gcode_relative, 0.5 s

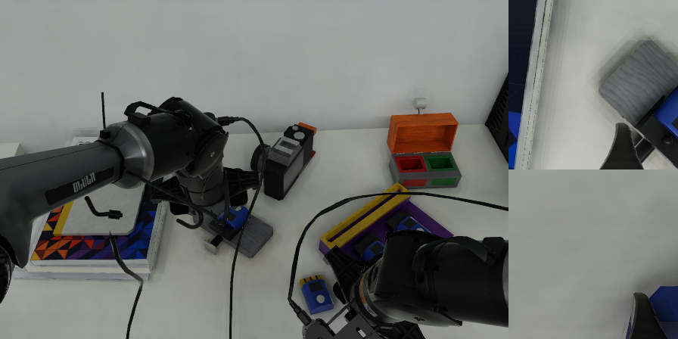R 244 -85 53, 31 1 -95, 73 63 25, 33. L 401 114 79, 34 1 -94, 12 -99 3, 54. Camera 6 29 581, 67 3 -74, 0 -100 -4

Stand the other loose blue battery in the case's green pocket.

T1 G91 G1 X32.7 Y4.2 Z16.3 A13.6 B-0.2 C-14.2 S21.7
T2 G91 G1 X0.0 Y0.0 Z0.0 A0.0 B0.0 C0.0 S54.1
